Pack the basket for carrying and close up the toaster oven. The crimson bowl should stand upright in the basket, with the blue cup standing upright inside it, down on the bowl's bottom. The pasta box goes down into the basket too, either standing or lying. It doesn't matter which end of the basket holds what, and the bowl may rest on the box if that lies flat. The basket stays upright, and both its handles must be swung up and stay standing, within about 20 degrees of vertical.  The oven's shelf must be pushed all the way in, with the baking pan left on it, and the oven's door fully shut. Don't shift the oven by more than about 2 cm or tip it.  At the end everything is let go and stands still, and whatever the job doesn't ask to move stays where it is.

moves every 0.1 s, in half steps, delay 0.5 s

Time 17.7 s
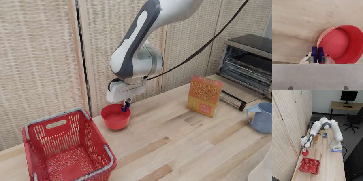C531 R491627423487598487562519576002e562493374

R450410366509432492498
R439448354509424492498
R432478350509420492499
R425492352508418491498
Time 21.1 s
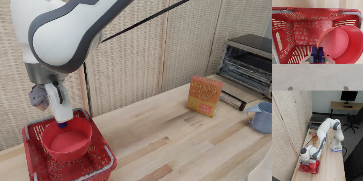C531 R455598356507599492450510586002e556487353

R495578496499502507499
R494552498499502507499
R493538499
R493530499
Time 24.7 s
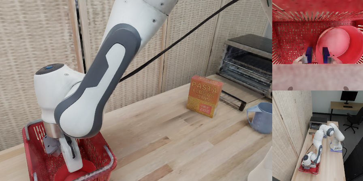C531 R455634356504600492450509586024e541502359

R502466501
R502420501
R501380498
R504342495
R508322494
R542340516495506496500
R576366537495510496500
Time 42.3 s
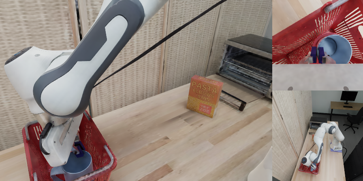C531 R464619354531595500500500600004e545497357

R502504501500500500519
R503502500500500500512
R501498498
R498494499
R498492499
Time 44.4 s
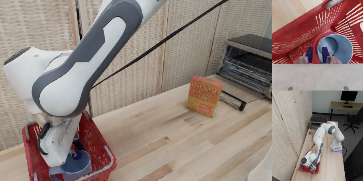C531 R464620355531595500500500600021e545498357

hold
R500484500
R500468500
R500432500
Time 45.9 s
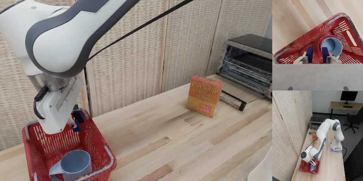C531 R470596361529596501505497600021e560485352

R649492591505520515500
R646492591504520517500
R644492591504520517500
R641494591502518515500
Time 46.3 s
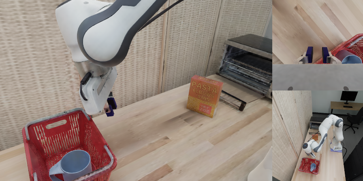C531 R495597380524597500519496598021e576477348

R639494593502518515540
R637496593502516515540
R634496596502516515533
R633498598504518514514
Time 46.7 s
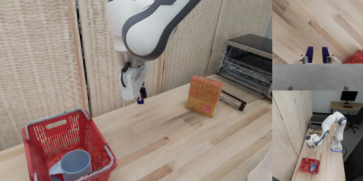C531 R514597393519598500530495595021e587474343

R631498599502518513505
R631500602502518513500
R632500605502516513500
R630502606504516511500
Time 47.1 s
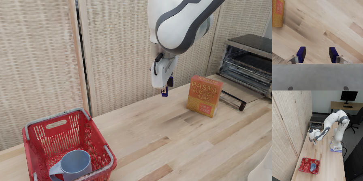C531 R537597408513599499541495591065e596472340

R614504595502514510500
R596506587501512508500
R563506571499506504500
R539506561497504503500
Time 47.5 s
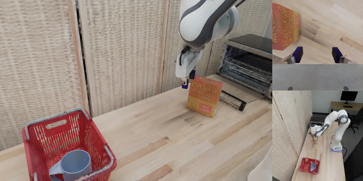C531 R558597423506600499552498585070e601472340

R516506546
R504506535
R500506527
R500504524
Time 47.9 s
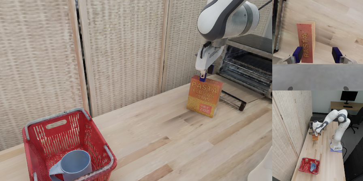C531 R576597434501600501560499580070e603472342

R500502521
R501502514
R502502507
hold
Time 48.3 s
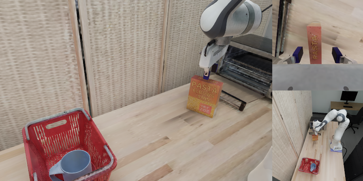C531 R577598436500600500561500579070e602473345

R500498497
R500496494
R500496494
R500496494
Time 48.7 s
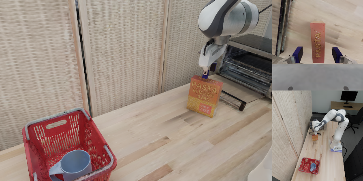C531 R577598439500600500560500580070e601473347

R500496494
R500496494
R500496494
R498496496
R498496496
R498498496
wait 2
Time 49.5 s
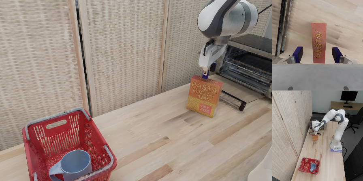C531 R578598439500600499560500580070e601473348

hold
hold
hold
hold
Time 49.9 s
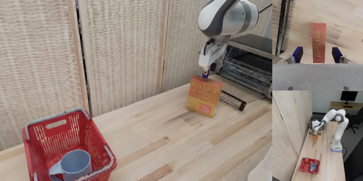C531 R577598439500600499560500580070e601473347

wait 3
R500516503
R500532503
R500554503503498500500
R499574507
R501578508
R499572510
R499550513
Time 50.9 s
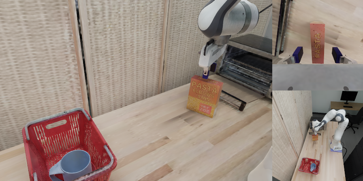C531 R577599438500600499560501580070e601473348

R498532514
R495518514
R495510514
R495508514
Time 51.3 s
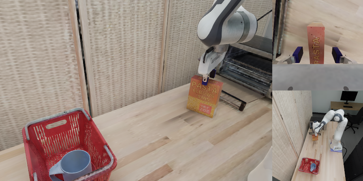C531 R578608437500600499560500580070e598474353

R495508514
R497508513500496500460
R496508510500498500460
R498506509500500500472
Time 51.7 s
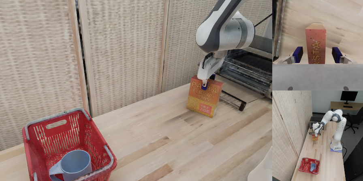C531 R578610437500600499560501580070e597475356

R499504504500500500491
hold
hold
hold
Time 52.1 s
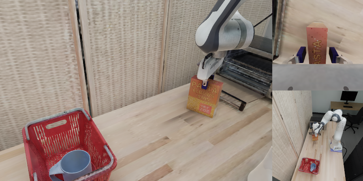C531 R577611439500600500559500581033e596475357

hold
hold
hold
hold
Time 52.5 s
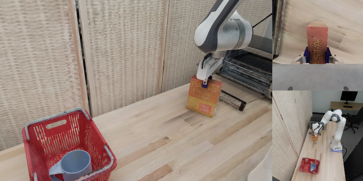C531 R577610439500600500559500581029e596475357

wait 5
R500486500
R498470499
R469446481500492500500
R442422460498484499500
R405410433498474499500
R382408413498470499500
R372412401500468497500
R374420395501468496500
R378426393501468496500
R384428396501470496500
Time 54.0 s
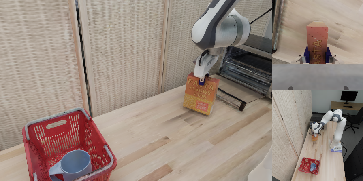C531 R566603436499600500550501586029e597474351

R383428400500470497500
R382428404500470497500
R379426410498468496500
R378428412498468496500
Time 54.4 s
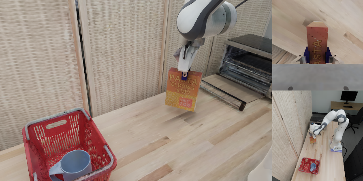C531 R543593423498600500532500595029e599473342

R377428416500470494500
R375430418500470494500
R373438421500470494500
R369444422498470493500
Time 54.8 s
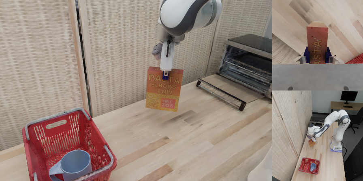C531 R525586411498600500515500599029e599472337

R366454422498470493500
R363462425498468493500
R360472426498468493500
R358480429499466492500
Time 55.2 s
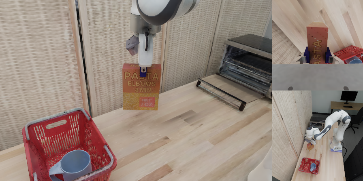C531 R504576397497600501495499600029e596472337

R359486433502466491500
R358490437502464491500
R375490449504468493500
R390490459504472493500
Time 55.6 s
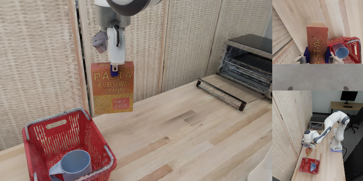C531 R479569381496600499474500597029e586474341

R422490480504480493500
R448488492505486491500
R475486507507492492500
R492484512507496492500
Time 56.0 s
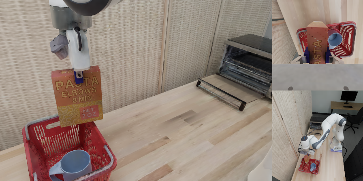C531 R458569368497600498457500590029e573478346

R504482514507498495500
R509482514507500495500
R512482513507500495500
R512484513508500494500
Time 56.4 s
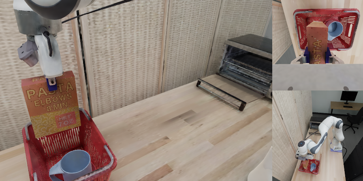C531 R449570364498600497450502587029e565481349

R512484511507500495500
R509488508
R507492504
R507496501
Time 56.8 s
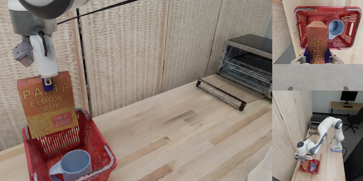C531 R448570364498600497450502586029e564482349

R507498501
R506498500
R506500500
R504502498
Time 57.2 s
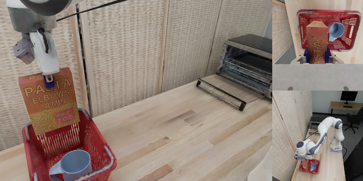C531 R448568366500600500448500586029e564482349

R504502498
R503504500
hold
hold
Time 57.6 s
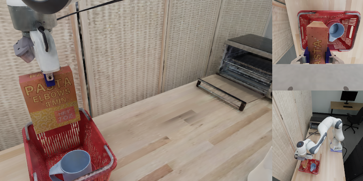C531 R449567366500600500450500586029e564482349

hold
hold
hold
R499516502
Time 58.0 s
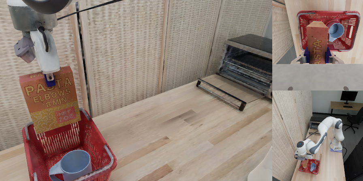C531 R449568366501600500450500586029e564482349

R499532502
R497568500
R494600500
R492624501
R489636501
R487634502
R486628504
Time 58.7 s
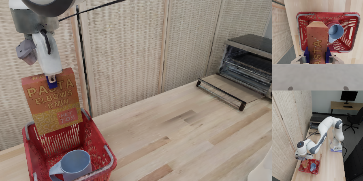C531 R450570366501600500450500586029e564482350

R486604507
R485582505
R486560504
R485546502
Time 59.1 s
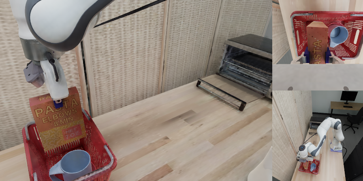C531 R451588365501600500449500586029e560485352

R486542501
R487540502
R487540502
R487540502
